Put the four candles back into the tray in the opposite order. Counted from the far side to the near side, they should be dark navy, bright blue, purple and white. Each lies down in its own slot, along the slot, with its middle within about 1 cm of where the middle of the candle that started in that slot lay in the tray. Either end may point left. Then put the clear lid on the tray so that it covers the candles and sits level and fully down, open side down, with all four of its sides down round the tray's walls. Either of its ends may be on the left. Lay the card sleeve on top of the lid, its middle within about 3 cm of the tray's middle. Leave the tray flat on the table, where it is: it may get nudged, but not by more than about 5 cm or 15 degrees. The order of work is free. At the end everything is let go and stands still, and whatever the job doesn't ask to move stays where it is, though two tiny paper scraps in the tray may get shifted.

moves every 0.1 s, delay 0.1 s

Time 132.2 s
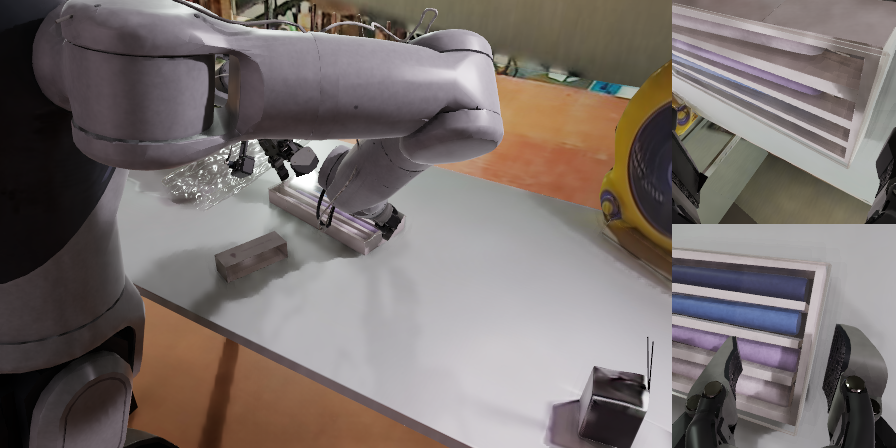C534 R517651477522573565581523446061e523549382 L477649514556579475453555569121e384559493

L499501502
L499501502
hold
hold
hold
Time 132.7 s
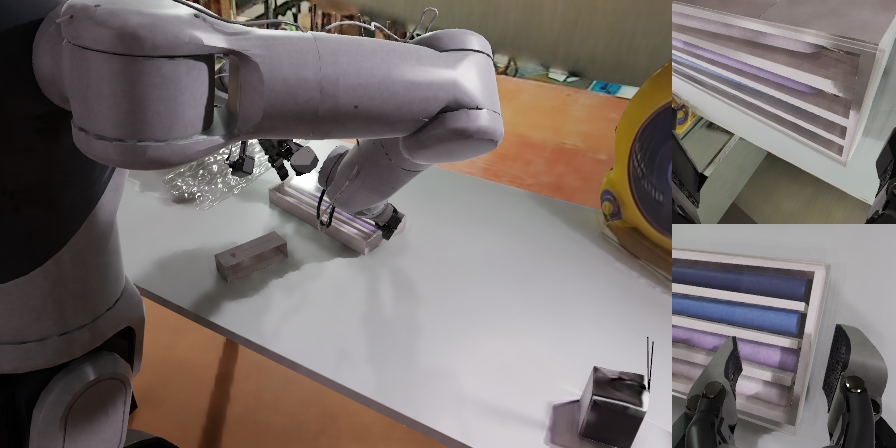C534 R517651477522573565581523446061e524547381 L477649514556579475452555569121e382558494

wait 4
R500479499 L499478499
R500458498 L499457498
R499455490 L497456489504501501460
R498463479 L492469477507501503460
R496480468 L488487465507502505463
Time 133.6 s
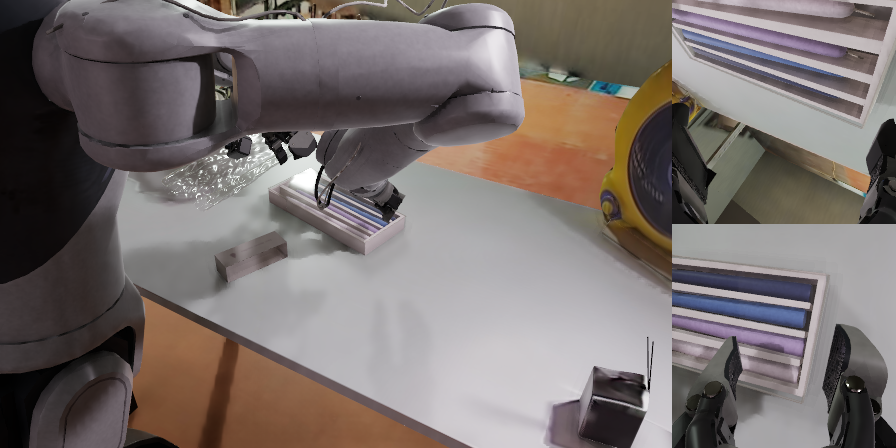C534 R516637472522573564581523446061e526541374 L475636509553582479450551570090e375551499

R496489465 L486497465507502506483
R496495464 L486501465507502507493
R498498478 L487501465507502507500
R500499493 L487501465508502506500
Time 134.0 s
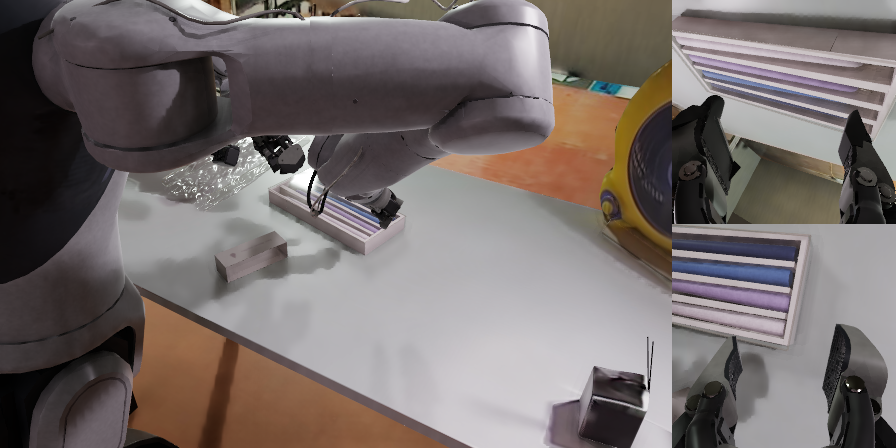C534 R514634460522573564581523446061e528538365 L470635496545588487447538576073e370547501

L487502465508502506500
L486502464507501506500
L487502464507501506500
L487502463507502506500
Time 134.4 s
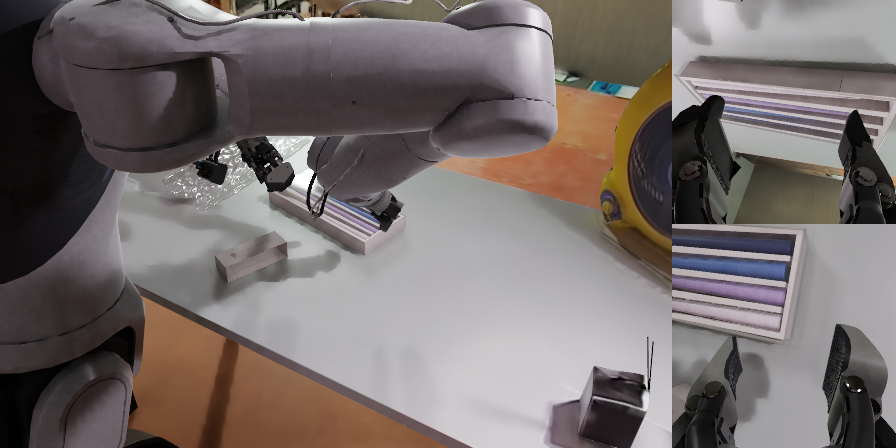C534 R514634460522573564581523446061e528538364 L465636484538592496444527579073e371546501

L488502464507502506500
L488502464507502506500
L488502466507502505500
L492502476504502504500e516497497
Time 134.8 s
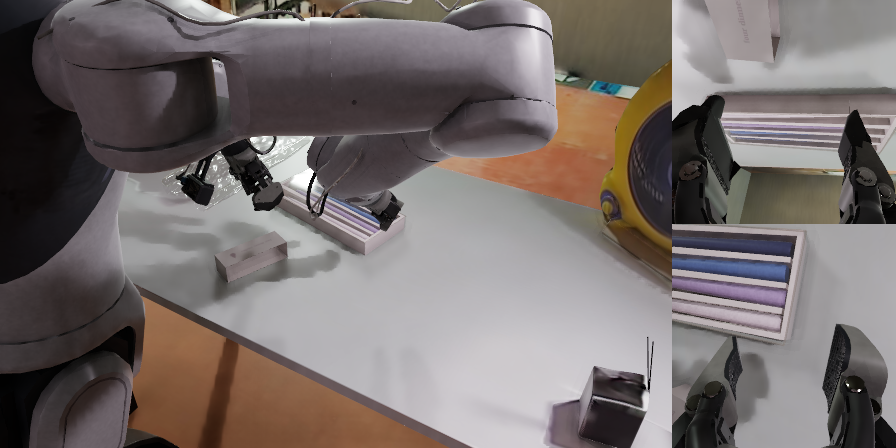C534 R514634460522573565581523446061e528538364 L459636470530595507444512582073e377545500

L493502480503501503500e523482498
L494501486505500503500
L492501486505502504500
L494500490504502503500
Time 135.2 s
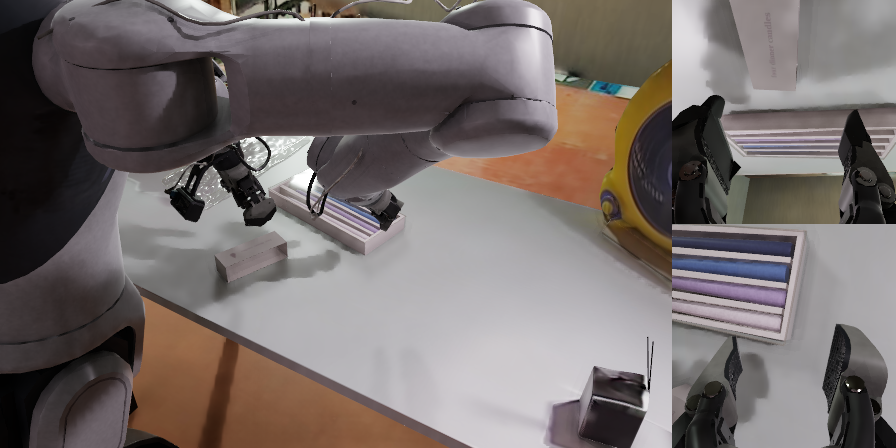C534 R514634460522573565581523446061e528538364 L457637462526596510444506583073e386540498

L495500492503501502500
L496501494503501502500
L496501495503501502500e515487494
L496500495
